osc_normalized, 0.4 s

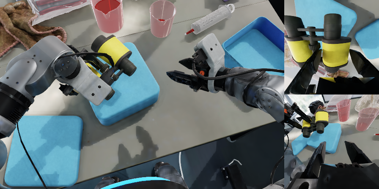R 332 -152 153, 63 61 -49, 55 -79 -28, 47. L 360 66 135, 18 -14 -97, -57 79 -22, 68. Camera 87 -9 667, 36 -8 -93, -23 -97 0

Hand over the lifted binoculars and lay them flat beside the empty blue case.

[0.045, 0.218, -0.026, 0.064, 0.002, 0.034, -0.14, 0.000, 0.000, 0.000, 0.000, 0.000, 0.000, 0.33]
